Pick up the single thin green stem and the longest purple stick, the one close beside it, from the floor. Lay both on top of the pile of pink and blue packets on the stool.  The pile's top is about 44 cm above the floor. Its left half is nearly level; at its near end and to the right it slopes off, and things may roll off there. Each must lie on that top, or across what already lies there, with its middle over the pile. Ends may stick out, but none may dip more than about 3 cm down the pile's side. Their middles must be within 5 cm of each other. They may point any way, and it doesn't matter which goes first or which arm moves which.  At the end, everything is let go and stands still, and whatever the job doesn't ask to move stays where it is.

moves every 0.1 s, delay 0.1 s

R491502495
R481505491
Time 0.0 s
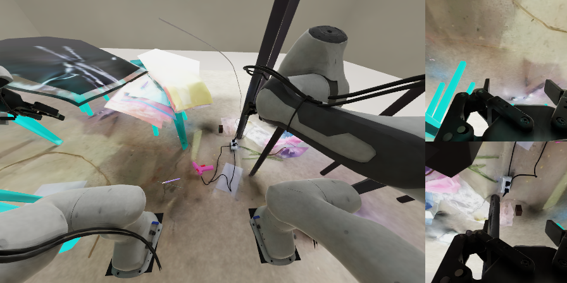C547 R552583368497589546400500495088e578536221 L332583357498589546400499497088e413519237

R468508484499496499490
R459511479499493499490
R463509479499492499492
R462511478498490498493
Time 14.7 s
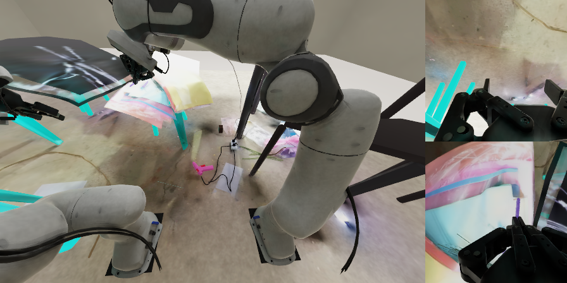C547 R412556392445583508418444509003e543525316 L332583357498589546400499497088e413519237

R491506510
R493503507
R495501504
R497500503
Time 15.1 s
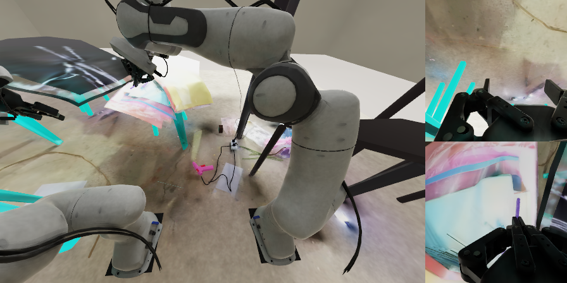C547 R409561397444583508418444510003e540529321 L332583357498589546400499497088e413519237

R498500502
R498500503
R498500503
R499498501
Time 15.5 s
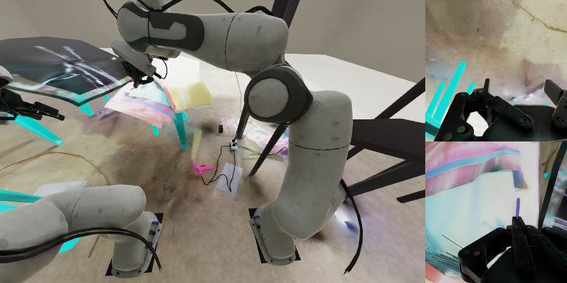C547 R407563398444583507418444510003e539531322 L332583357498589546400499497088e413519237

R500496500
R502495499
R502496498
R503496498
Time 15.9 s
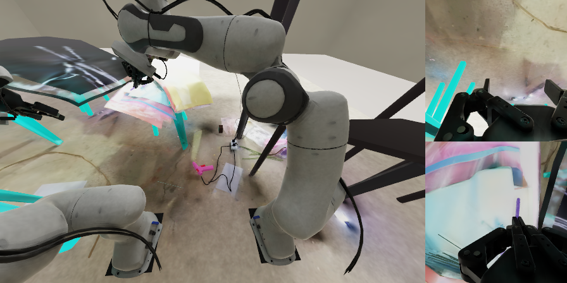C547 R407563399444582507418443510003e538532323 L332583357498589546400499497088e413519237

R503496497
R502496498
R501496498
R500497499
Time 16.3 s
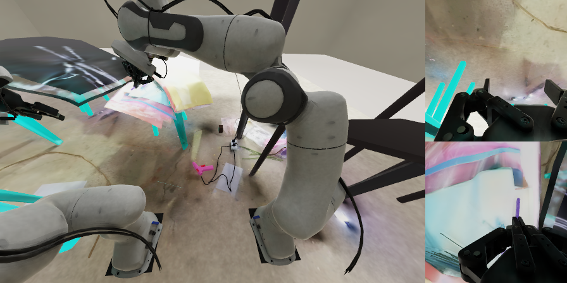C547 R407563399445583506417444510003e538532323 L332583357498589546400499497088e413519237

hold
hold
hold
hold
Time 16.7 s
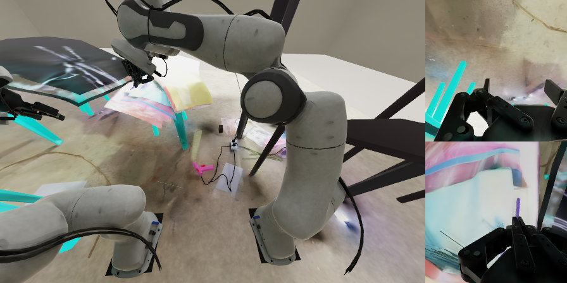C547 R407562399445583506417445509003e537533323 L332583357498589546400499497088e413519237

hold
hold
hold
R500499499500500500514
R500498499500500500505
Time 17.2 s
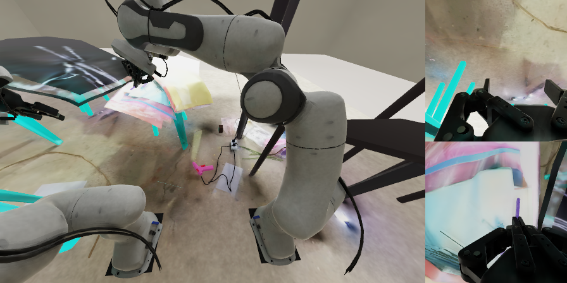C547 R407562399445583506417445509004e537533323 L332583357498589546400499497088e413519237

R500498499500500500511
R500497499
R501495499500501500511
R501493500500501500505
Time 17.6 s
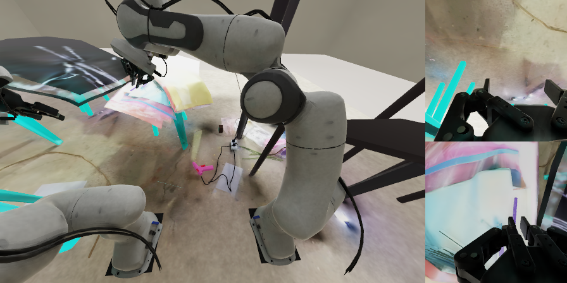C547 R407561398445583506417444508016e537533323 L332583357498589546400499497088e413519237

R504485496
R507477491
R513474480
R520473470
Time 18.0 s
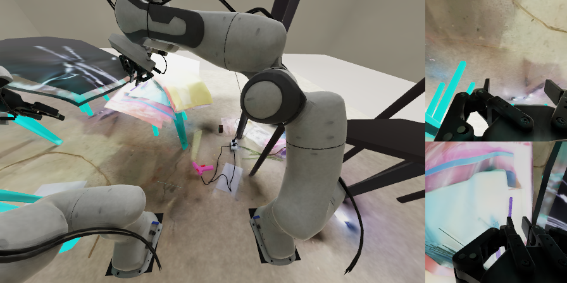C547 R407558398444583506418444508021e537532322 L332583357498589546400499497088e413519237

R522479468
R529489462500499497500
R534498459501496495500
R538503456502494494500
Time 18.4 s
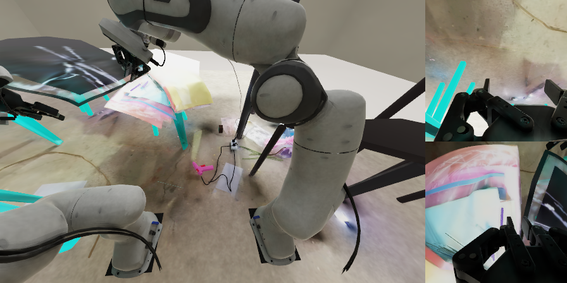C547 R410549389443582505418443506021e541527317 L332583357498589546400499497088e413519237

R534506465502495495500
R535507464503494494500
R536508461503493494500
R538508457504491494500
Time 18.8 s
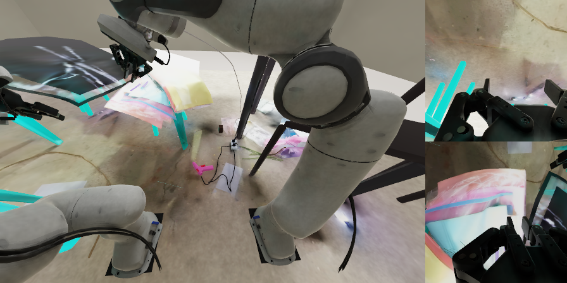C547 R416548379445584501416445499021e548520309 L332583357498589546400499497088e413519237

R533508465504493495500
R534508464504493494500
R536509462504492494500
R537509458504490493500
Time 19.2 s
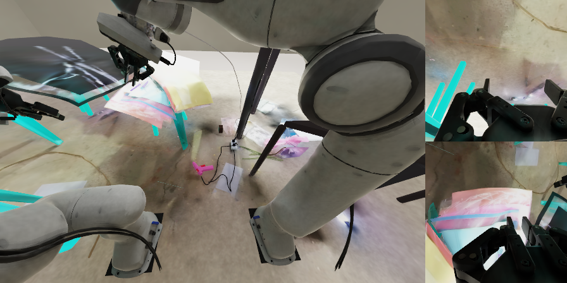C547 R422547368448585498415448490021e553516301 L332583357498589546400499497088e413519237

R532509467504493494500
R533511467505493494500
R533514465505491494500
R536517461505489494500
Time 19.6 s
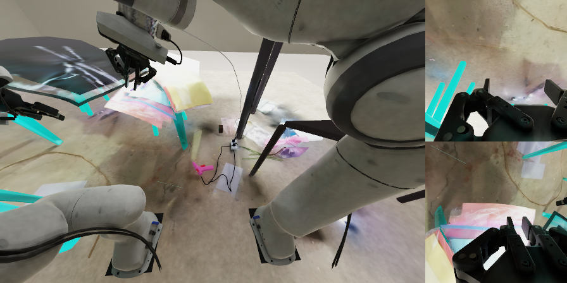C547 R428547357452588495414452480021e557513293 L332583357498589546400499497088e413519237

R531515469504492495500
R532519470505492495500
R532524469505491494500
R534529465506490494500
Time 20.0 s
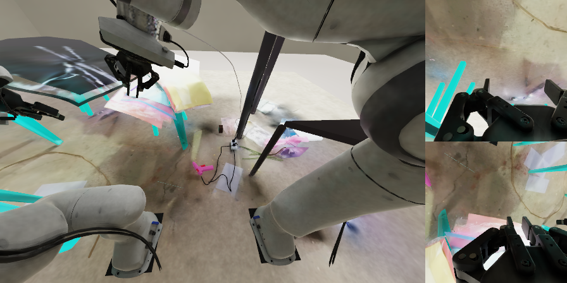C547 R434549347456590493416456469021e561511286 L332583357498589546400499497088e413519237

R529525473505493495500
R527530473505492495500
R526535473506491494500
R527542471506489494500
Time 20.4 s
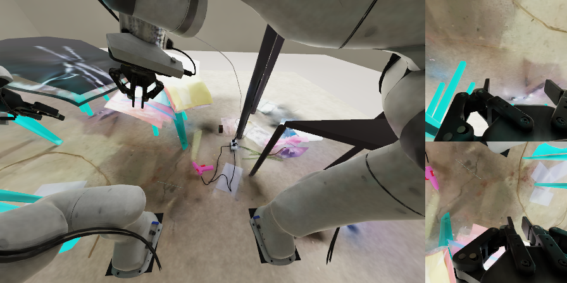C547 R440555338461592491418461458021e565511278 L332583357498589546400499497088e413519237

R522535478505492495500
R520539481505491495500
R518543485506490495500
R517550485506488495500
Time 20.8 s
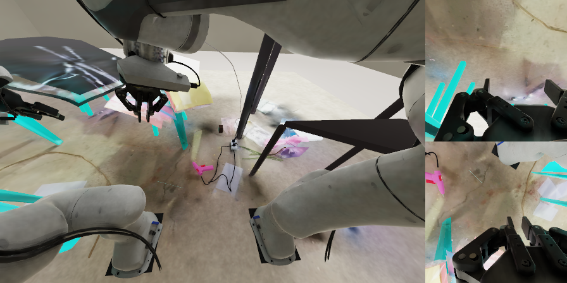C547 R444564331467594489422466448021e567511274 L332583357498589546400499497088e413519237

R513541490506492496500
R511544493507491497500
R510546496508490496500
R511552497509489495500
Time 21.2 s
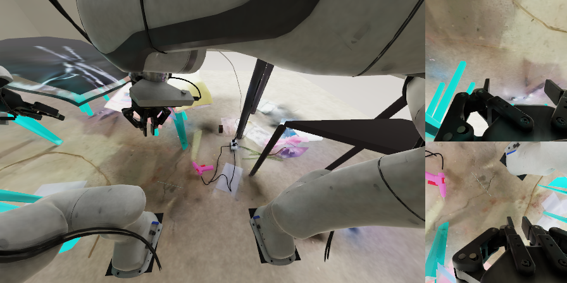C547 R446575326472595487427470438021e568511273 L332583357498589546400499497088e413519237

R510543499508492496500
R508546501508491496500
R506548503508489496500
R505554504508487495500
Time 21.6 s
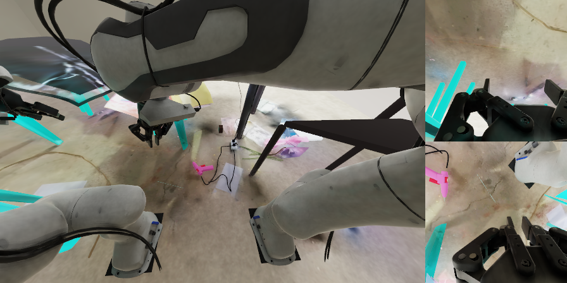C547 R448586324477596488433475430021e567511273 L332583357498589546400499497088e413519237

R504546504507490495500
R503547504507490495500
R502548504507489495500
R502553504507487495500
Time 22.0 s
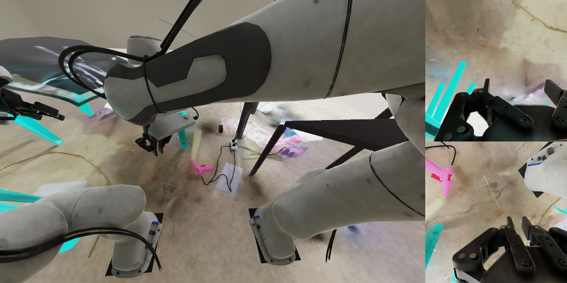C547 R448598324482598489441480422021e564511276 L332583357498589546400499497088e413519237

R502544503506490496500
R502545503506490497500
R502547503507489497500
R503552502507488496500
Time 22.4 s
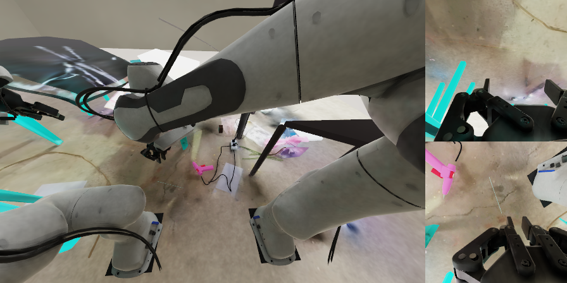C547 R448610324487599490449485416021e560511281 L332583357498589546400499497088e413519237

R503543501506490497500
R502544500506490497500
R502545501506489497500
R502550501507488496500
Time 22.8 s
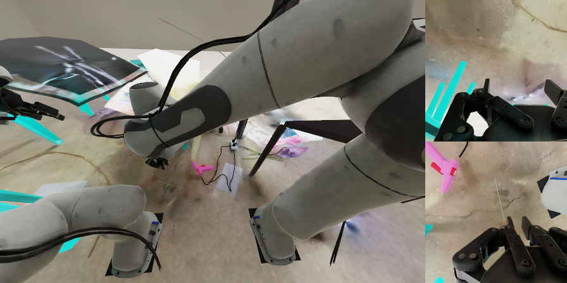C547 R448622323492599492457489410021e556512287 L332583357498589546400499497088e413519237

R502541500505490497500
R500543499505490498500
R499545499505490498500
R499549499505489498500
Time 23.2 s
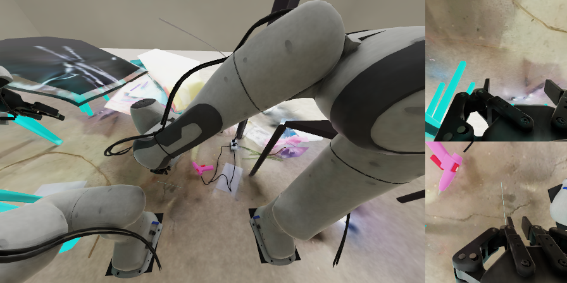C547 R449634324497600495466494406021e551514294 L332583357498589546400499497088e413519237

R499540497504492498500
R498542497503495499500
R497544499504496500500
R496546500504497500500
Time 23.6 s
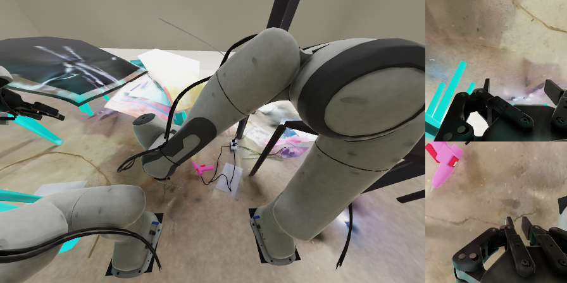C547 R449646323500600497475497403021e546518301 L332583357498589546400499497088e413519237

R497539499503498501500
R496535498
R495529498
R495525499
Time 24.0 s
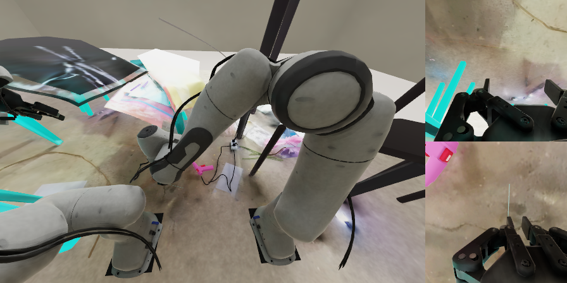C547 R448658323501600497477498403021e541522307 L332583357498589546400499497088e413519237

R494521499
R494518499
R494514499
R495512498
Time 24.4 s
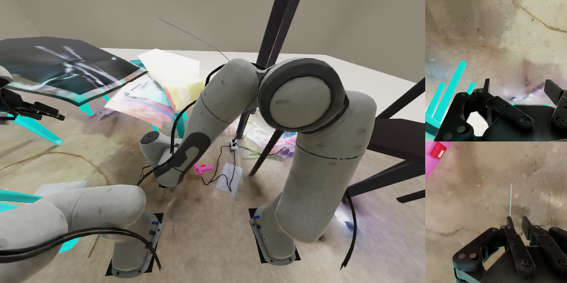C547 R448664323501600498477498403021e538525310 L332583357498589546400499497088e413519237

R495511498
R495511498
R495511498
R496508498
